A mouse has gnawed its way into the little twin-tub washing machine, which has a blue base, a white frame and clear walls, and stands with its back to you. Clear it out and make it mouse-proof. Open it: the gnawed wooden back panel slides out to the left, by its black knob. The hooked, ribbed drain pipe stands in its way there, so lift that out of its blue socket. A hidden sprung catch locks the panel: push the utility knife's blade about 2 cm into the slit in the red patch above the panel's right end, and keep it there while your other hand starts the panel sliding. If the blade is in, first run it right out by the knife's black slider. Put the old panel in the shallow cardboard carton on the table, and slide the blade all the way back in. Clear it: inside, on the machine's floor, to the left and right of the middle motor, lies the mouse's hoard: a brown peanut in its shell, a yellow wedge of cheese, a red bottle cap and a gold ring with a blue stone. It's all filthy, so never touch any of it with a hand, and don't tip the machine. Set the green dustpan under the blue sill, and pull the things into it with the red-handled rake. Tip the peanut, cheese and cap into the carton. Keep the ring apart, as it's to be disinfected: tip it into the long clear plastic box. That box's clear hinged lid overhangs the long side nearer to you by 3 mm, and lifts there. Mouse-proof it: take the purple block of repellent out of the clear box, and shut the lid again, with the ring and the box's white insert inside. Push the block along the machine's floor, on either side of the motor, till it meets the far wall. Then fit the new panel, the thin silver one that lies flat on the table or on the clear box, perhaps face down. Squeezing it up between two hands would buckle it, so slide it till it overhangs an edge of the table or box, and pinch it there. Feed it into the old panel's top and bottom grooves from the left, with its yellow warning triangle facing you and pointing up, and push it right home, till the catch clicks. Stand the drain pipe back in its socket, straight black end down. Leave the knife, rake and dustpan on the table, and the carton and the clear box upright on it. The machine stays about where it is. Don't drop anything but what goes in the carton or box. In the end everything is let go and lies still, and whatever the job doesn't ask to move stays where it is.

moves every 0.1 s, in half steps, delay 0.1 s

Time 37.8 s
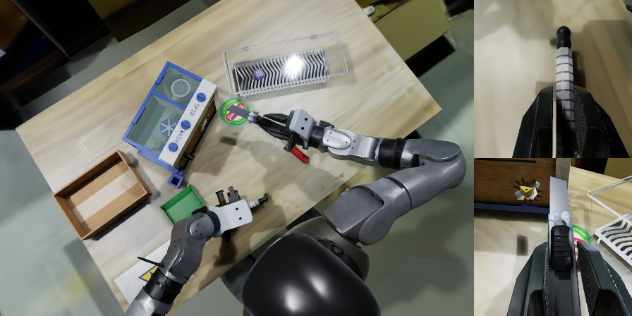C580 R510686305412528537538497592021e586648274 L502699257562573528534507406013e454658204

L518530478488504492490
L515532475487504493490
L513528474488502495490
L513528474488502495490
L510530474487502496490
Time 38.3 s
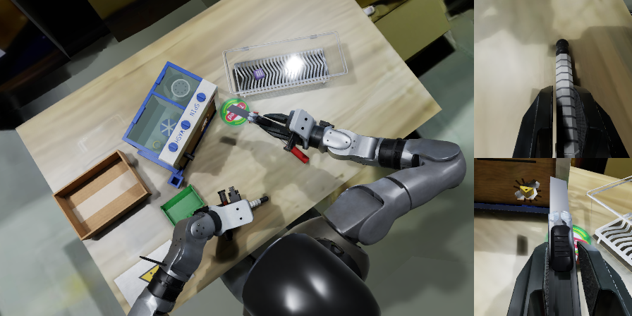C580 R510686305412528537538497592021e586648274 L504702257565571529533508406013e455660203

L512532473486502495490
L510534471484500496490
L509534470483500498490
L509534470482500499490
L507534469482500499490
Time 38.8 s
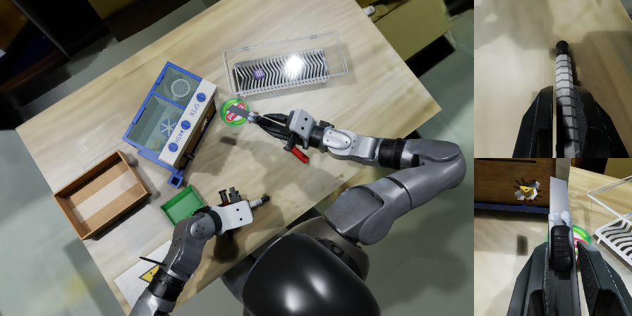C580 R510686305412528537538497592021e586648274 L505702258567568530532509406013e455661203

L507534469482500499490
L506534467480500501490
L506534467480500501490
L506534467480500501490
L504534469480500501490
L504516484490500499490
L501498501500498500490
L500500500488498495490
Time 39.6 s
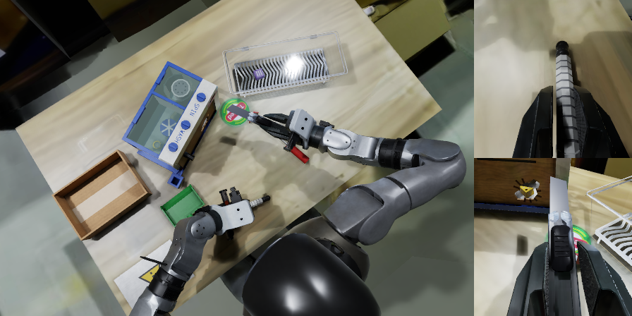C580 R510686305412528537538497592021e586648274 L505702258567568529532510406013e456662203

L500504500477500492490
L499504499468500487490
L498506496466500487490
L498506493466498487490
L498506493466498487490
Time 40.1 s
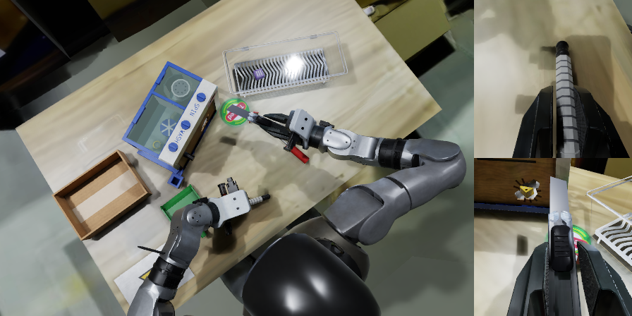C580 R510686305412528537538497592021e586648274 L505701260571568519531494405013e456662208

L498508493463498487490
L498508493463500487490
L500508492473500491490
L500508489484500494490
L502508489491500498490
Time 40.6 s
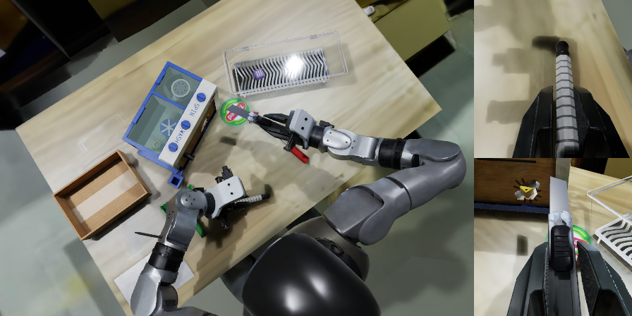C580 R510686305412528537538497592021e586648274 L505701261576565507530474408013e458662214

L502508489493500499490
L504508487493500499490
L504508487493500499490
L502508489493500499490
L501508487493498499490
L502508489493500499520
L502508489493500499520
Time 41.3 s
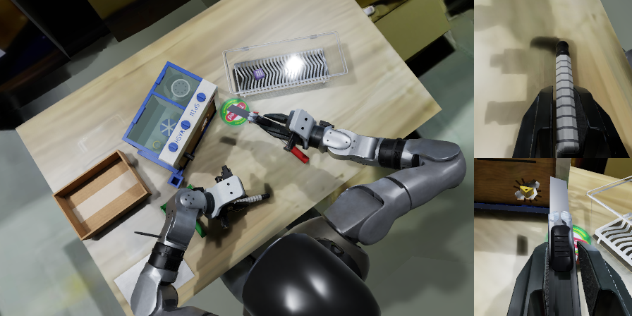C580 R510686305412528537538497592021e586648274 L504702261576565507531473409015e458662214

L504506487494500497514
L508496491
L506494500
L505492507500506497500
L498486514500506497500
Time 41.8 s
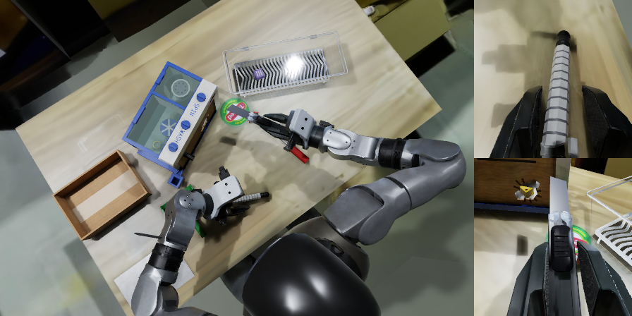C580 R510686305412528537538497592021e586648274 L503704261575566507534471411031e458662214

L495480517500506497500
L484458512501504496500
L476438508501504496500
L473424503500506494500
L479420499498506493500
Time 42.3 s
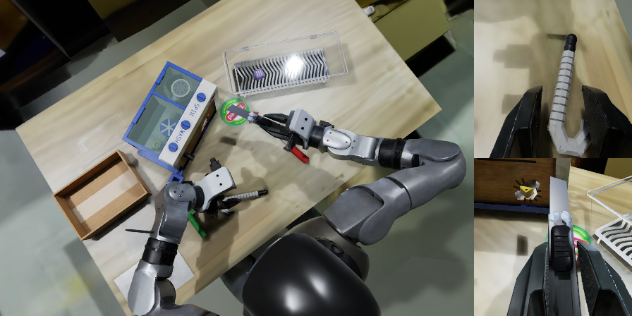C580 R510686305412528537538497592021e586648274 L497698265574567507535472411031e457659217

L490446496500506492500
L501472496500504492500
L508486494500504494500
L508488494500504494500
L508490494500504494500
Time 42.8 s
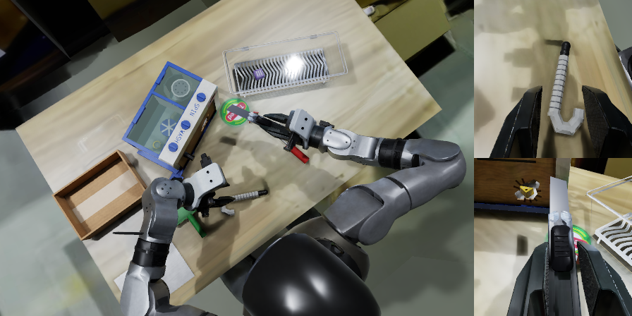C580 R510686305412528537538497592021e586648274 L494691265574567507534471411031e455655217

L510490495500504494500
L510490495500504494500
L508490494500504494500
L510488495500506494500
L510490495500506494500
L510490495500504494500
L510490495501506496500
L510490495501506496500
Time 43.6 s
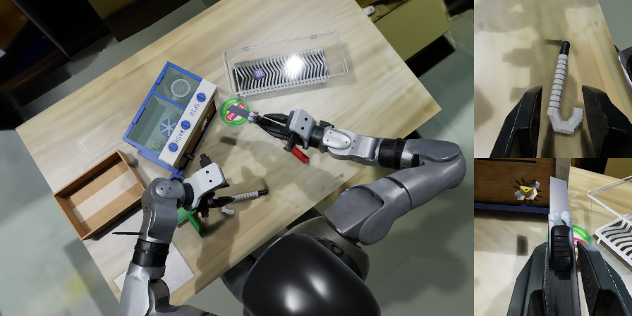C580 R510686305412528537538497592021e586648274 L494691265574566507534470411031e455655217

L510490495501506496500
L510490495501506496500
L510490495501506496500
L508490497501504496500
L507492498
L504496498
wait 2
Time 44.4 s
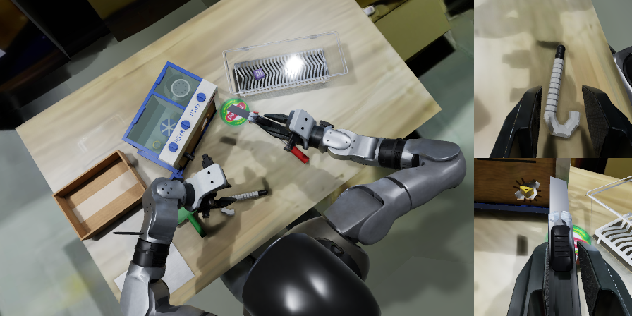C580 R510686305412528537538497592021e586648274 L495689264576565505532470410031e455654217

hold
L499498501503508511500
L497498503507514525500
L496504502509518538500
L494510500507518542500
L493510502507518542500
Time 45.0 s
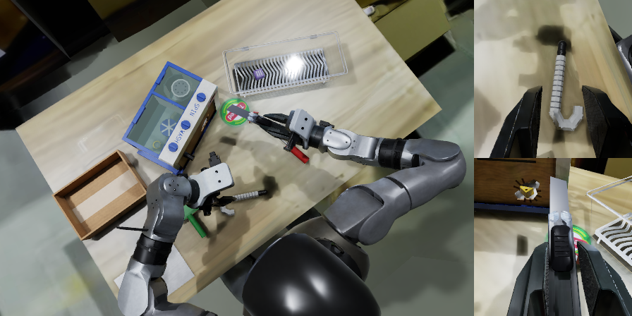C580 R510686305412528537538497592021e586648274 L495688265566575503528479406031e455651220

L489508503507518542500
L486508506509518541500
L485508508509518541500
L482506511509518541500e510460525
L478504512510518542500e511458524
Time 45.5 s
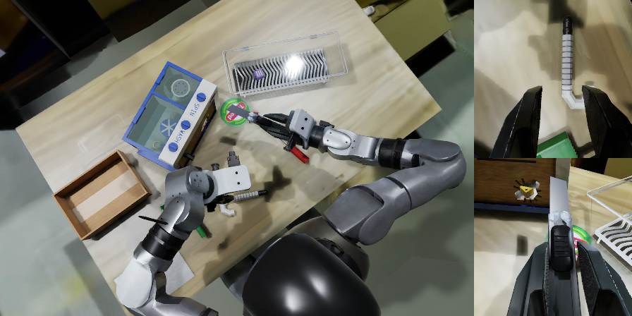C580 R510686305412528537538497592021e586648274 L494688266542591500517492402031e457644225

L475506515510516539500
L475506515510516539500
L470502521512516541500
L468500523512518541500
L466498523512518541500
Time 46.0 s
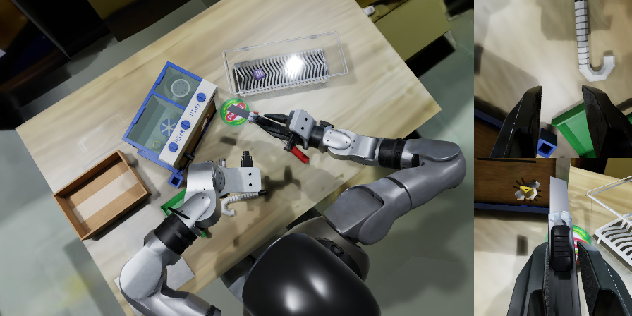C580 R510686305412528537538497592021e586647274 L491687269514599503503503400031e460636230

L464496524512520541500
R496478496498504490490 L461490527510522539500
R493458493498506479490 L460486529509522538500
R482440487489506479490 L456480533509524538500
R474432487484508491490 L453478533507524537500
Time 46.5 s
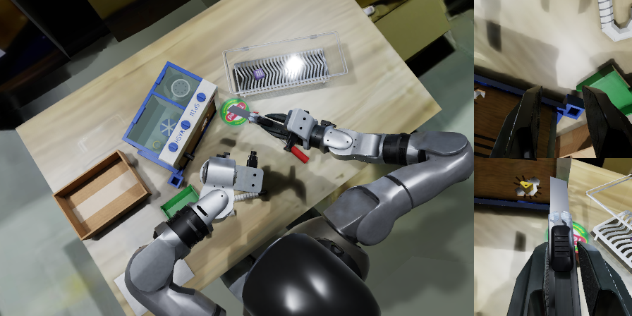C580 R511683303415538538539494592021e586640276 L485685274488599511483508402031e464629234

R476444494489506500490 L464484524504516525500e514472505
R480450495493510496490 L463482526502518524500e516470504
R486456498491518489490 L459478527503522527500
R493470496493514490490 L463480526501520525500
R497484497498506496490 L470484521501516520500
